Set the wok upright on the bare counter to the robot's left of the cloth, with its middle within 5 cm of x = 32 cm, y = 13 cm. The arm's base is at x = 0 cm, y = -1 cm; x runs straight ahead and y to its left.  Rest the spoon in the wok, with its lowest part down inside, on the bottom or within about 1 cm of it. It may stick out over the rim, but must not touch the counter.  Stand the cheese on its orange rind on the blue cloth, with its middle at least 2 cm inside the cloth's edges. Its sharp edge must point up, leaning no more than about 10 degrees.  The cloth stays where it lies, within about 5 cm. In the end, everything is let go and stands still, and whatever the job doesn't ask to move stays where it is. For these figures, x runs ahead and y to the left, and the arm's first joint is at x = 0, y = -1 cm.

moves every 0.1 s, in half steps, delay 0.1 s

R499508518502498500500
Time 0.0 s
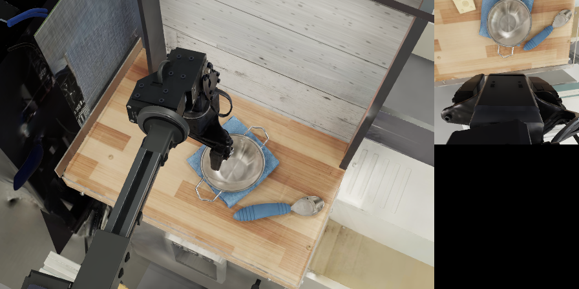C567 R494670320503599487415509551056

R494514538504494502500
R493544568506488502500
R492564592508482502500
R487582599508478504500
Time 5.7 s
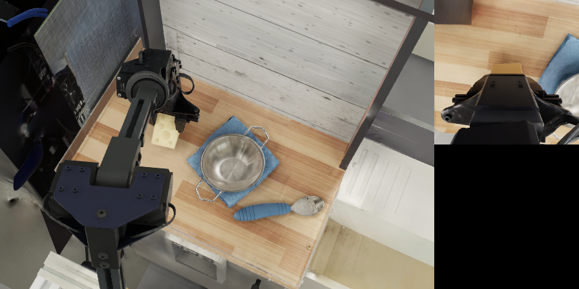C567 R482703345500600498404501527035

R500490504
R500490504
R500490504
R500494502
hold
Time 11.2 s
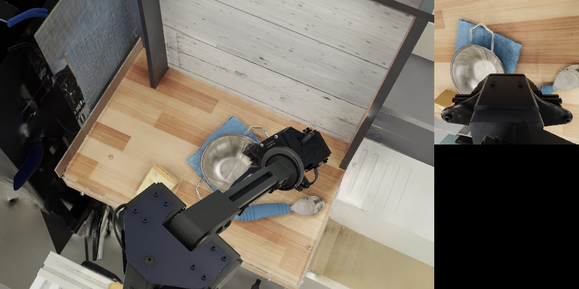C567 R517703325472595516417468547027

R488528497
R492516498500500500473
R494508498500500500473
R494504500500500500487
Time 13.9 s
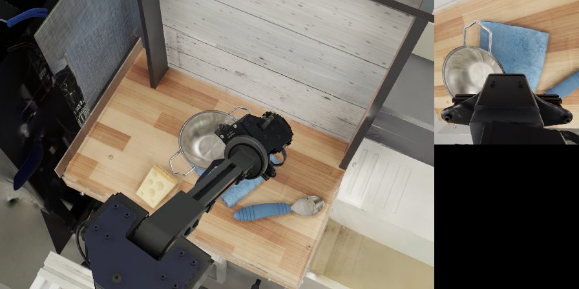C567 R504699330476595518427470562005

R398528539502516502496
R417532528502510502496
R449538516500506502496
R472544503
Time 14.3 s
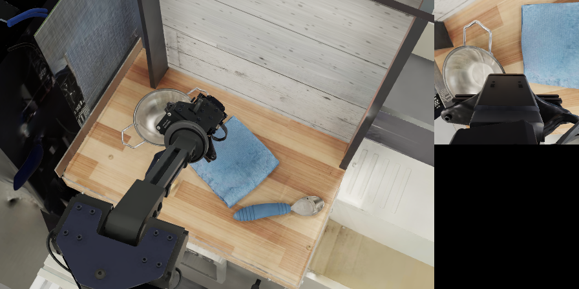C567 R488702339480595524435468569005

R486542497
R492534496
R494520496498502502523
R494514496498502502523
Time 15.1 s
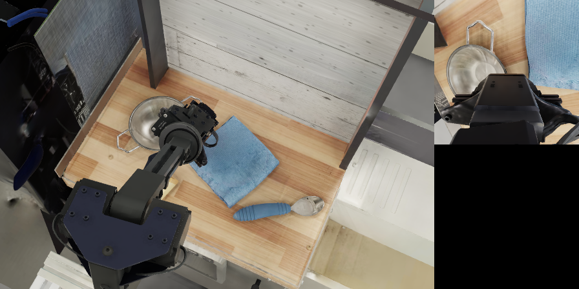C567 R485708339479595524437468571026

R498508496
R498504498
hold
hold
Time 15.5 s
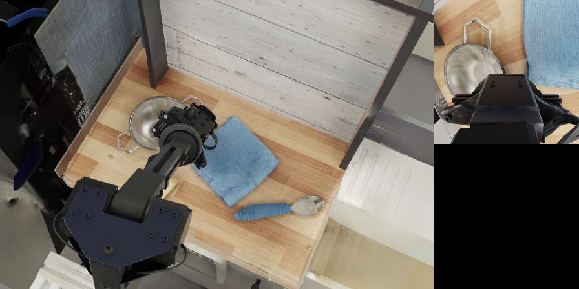C567 R485709339478595524437468571026

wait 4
R502482500
R504466498
R508444498498498496500
R510430496494500492500
R504444492485502473507
R495466482474504459507
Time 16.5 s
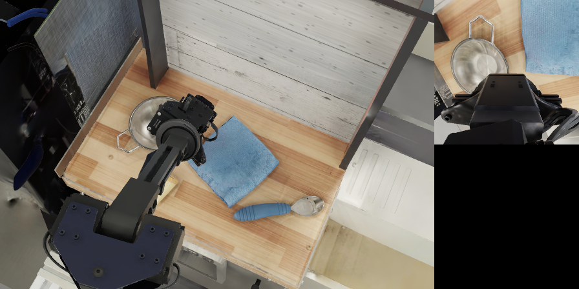C567 R486701336482597517438475574027

R479480475478500449509
R477484475489496441506
R473488471507492442509
R472496467517488443507
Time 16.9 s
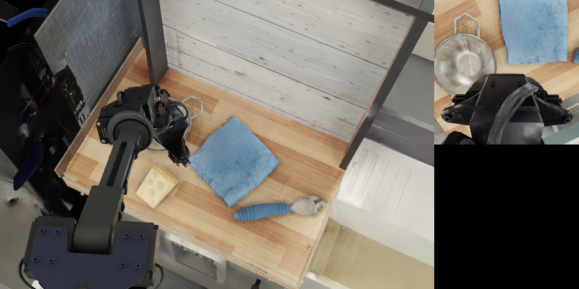C567 R484698331520598505438509578039

R471498471530480453510
R469500476538474464507
R475504475539472476509
R477508481541468486506
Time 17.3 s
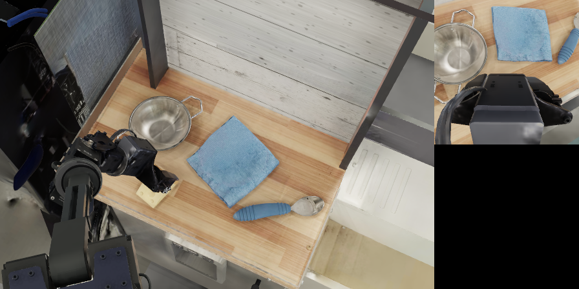C567 R481699325549583527435514575051

R485510487530474493500
R490510494520480497500
R496502500512490499500
hold
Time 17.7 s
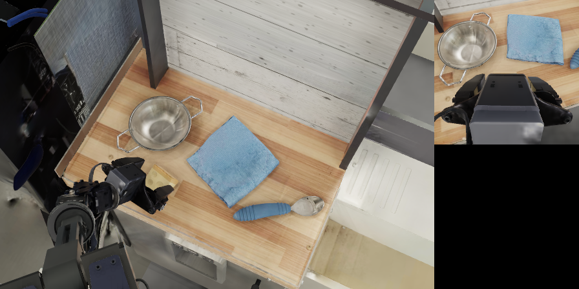C567 R478701322547573550425503566055

R498496504
R500496504
R500496504
R500496504
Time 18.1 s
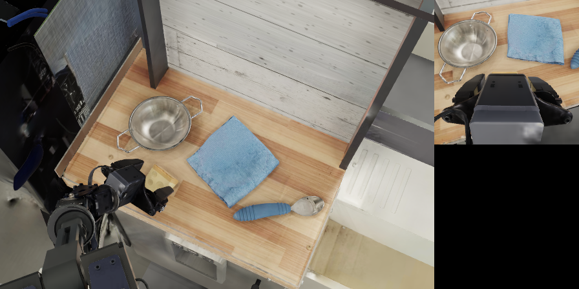C567 R478701322546573551424503565055

hold
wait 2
R504512504
R506526506
R510536506
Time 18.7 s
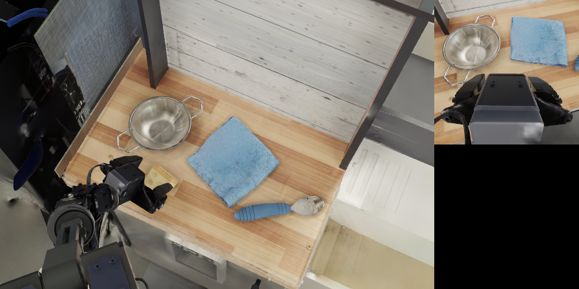C567 R478702324545571554423500564055

R512540507
R512536503
R512526503
R508516500498500500470
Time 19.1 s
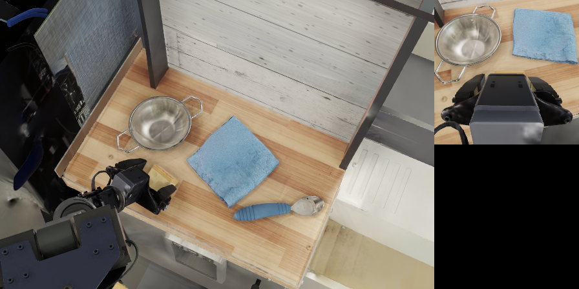C567 R479708325545572553423501563055

R504506500498502500470
R504504498498502500483
R502504500498502500491
R502502500498502500491
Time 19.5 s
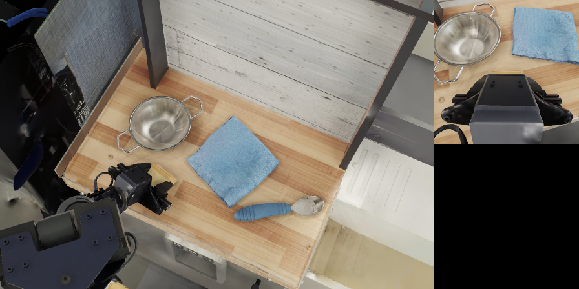C567 R479709325545572554423501563035

R502502500500502500491
R504484500
R504466500
R502454502
R500446506504502504490
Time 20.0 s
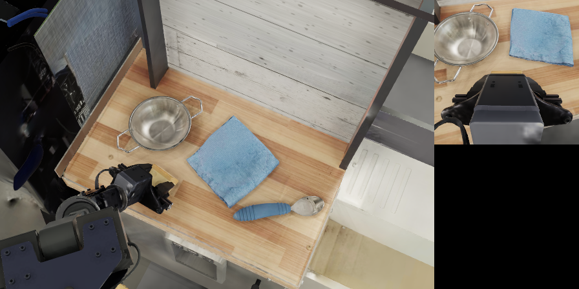C567 R480706324546573551422505563035

R500464508506502504490
R498480508508502502490
R500492504
R500494504
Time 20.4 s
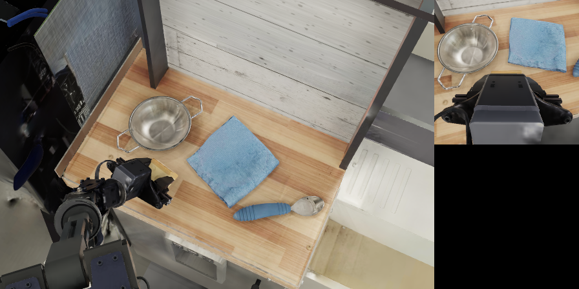C567 R480702325545573551422504563035

R500492504
R500492504
R498494504
R500496504
R500498502
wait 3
R502494502497504512490
R506490500495510522490
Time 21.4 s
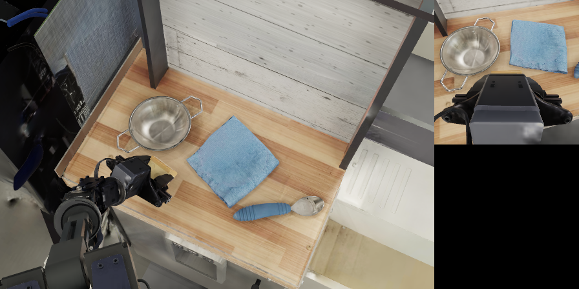C567 R480701325544573551422503563035

R514482505496518532490
R518480505494520538490
R522480507496522538490
R526484507496522536490
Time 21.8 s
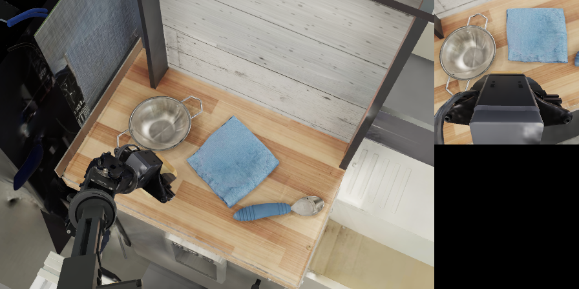C567 R481698325529586541432488572035

R528490507494522536490
R530492507494524536490
R534494508492526540490
R538500506490526544490
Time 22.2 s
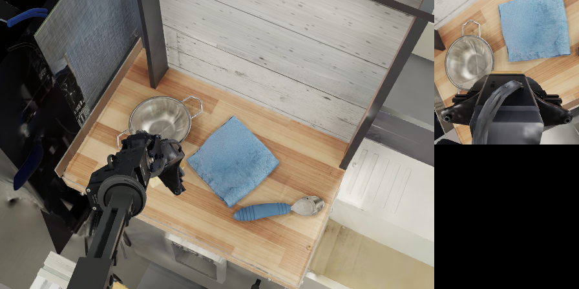C567 R484696327512592536445476580035

R542504506488530549490
R544510506483532553490
R546512506483532555490
R544516506485532557490
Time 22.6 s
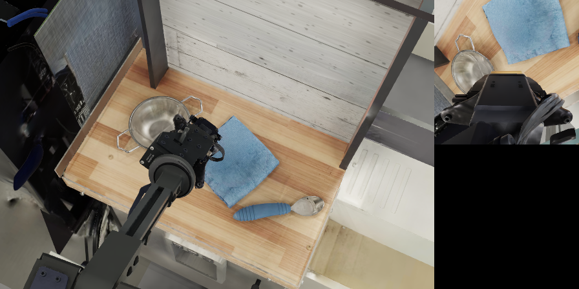C567 R490695329484594529471467590035

R544520506485532557490
R542522506483530557490
R540524506483530557490
R540524506485530557490
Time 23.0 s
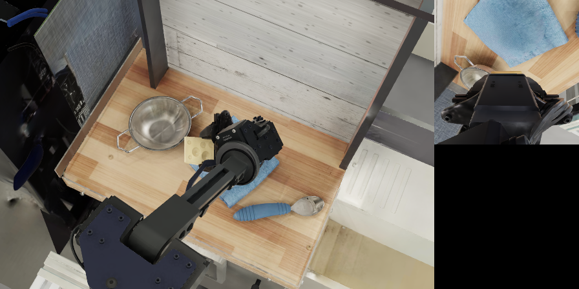C567 R497697331453584527503471596035

R536526506485528557490
R536528506485530557490
R532530506485530557490
R530530505485528557490
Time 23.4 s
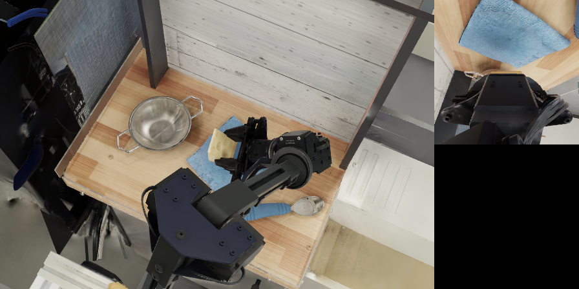C567 R504700333429563532530486594035

R520536503490518538490
R510542498493510520490
R500532498498504510490
R500526498
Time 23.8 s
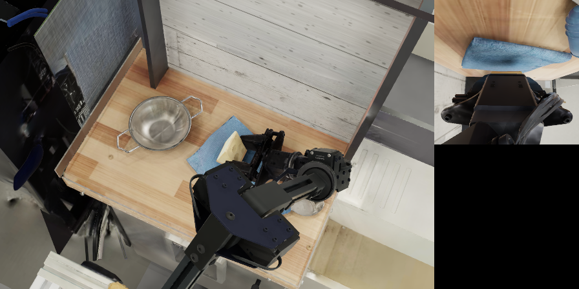C567 R507706334421549537542499591035

R500514500500500502519
R500508500500500502519
R500506500500502502513
R498506498
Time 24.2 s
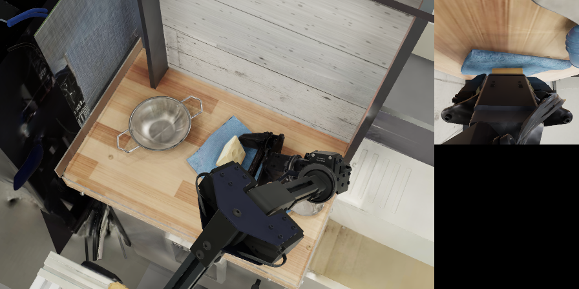C567 R507707334420548537542500591052

R498506500
R498506498
R498504498
hold
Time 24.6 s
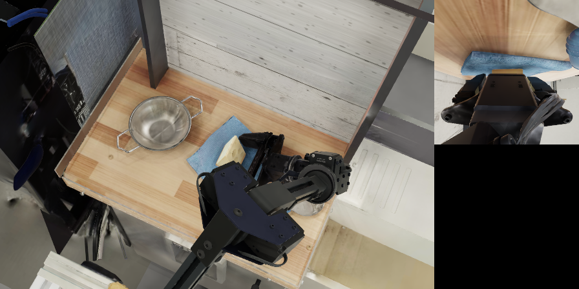C567 R507708334420548537542500591053

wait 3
R504484496
R508468492
R519446489
R523428485
R523444475497488474500
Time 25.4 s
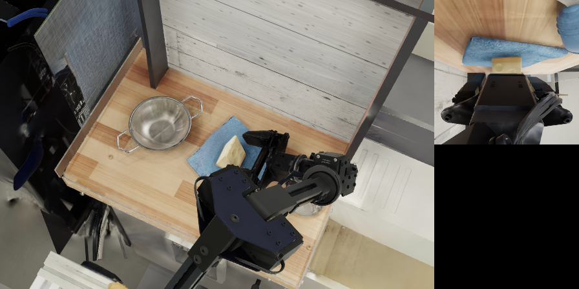C567 R508702333419545539544501590053

R522470467492476450500
R518486465493472442494
R516494465493472440494
R512500465493472442493
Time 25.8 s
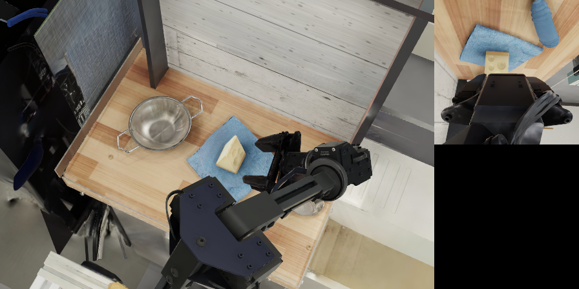C567 R514697326433570525530495595049

R508504464491470441495
R506506464491470441494
R506508466493470444500
R507512470493470446495
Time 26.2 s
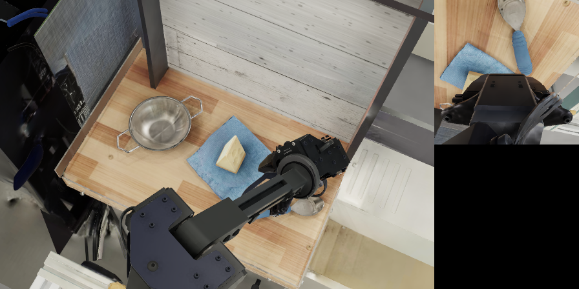C567 R517700317468594507506495600041

R505516474491470445500
R499514484492478460500
R496508494497484474500
R500504498499492484500
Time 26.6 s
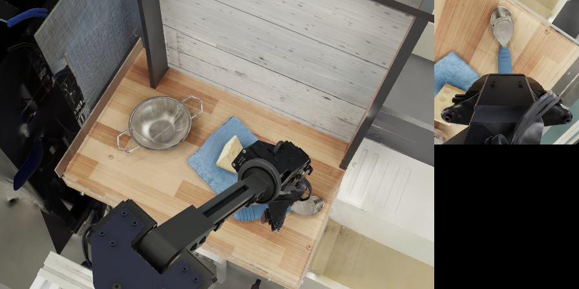C567 R519703313495600499489500599038

R496498500498496494500
R498496500
hold
R500496500
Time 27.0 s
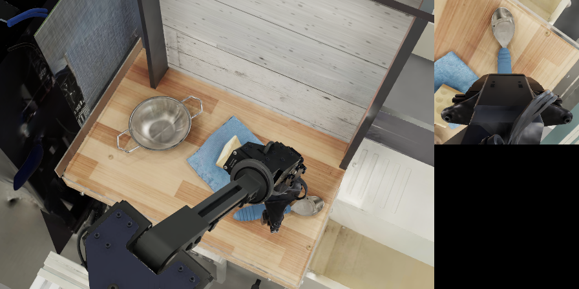C567 R518704313497600499488501599038

R500496500
hold
hold
hold
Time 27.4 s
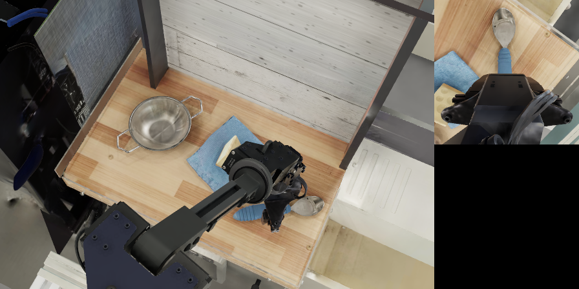C567 R518703313498600499487501599038

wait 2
R500514500
R500528500
R498538498
R496542496
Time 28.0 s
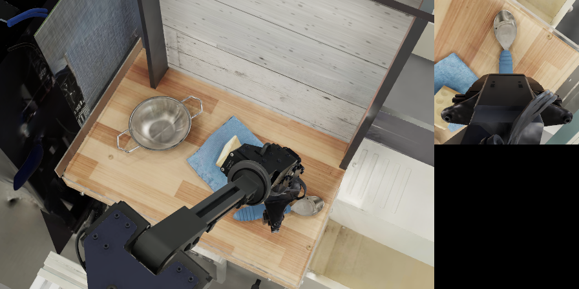C567 R519705313500600500487500599038

R494538496
R496530498
R496518498500500502463
R496510498500502502463
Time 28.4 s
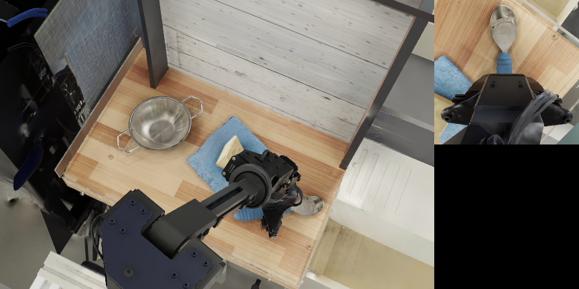C567 R519711313500600500487500599030

R496506500498500502477
R498506500498500502479
R498504500500502502479
R498506500500502502479
R498482500
R500458500
R502442502
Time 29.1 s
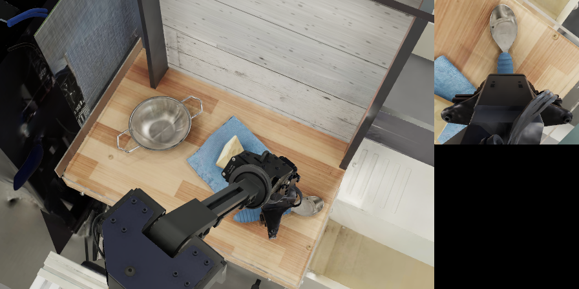C567 R518711312499600499487501599022

R508436508
R510454510504500496490
R508478506
R506490504
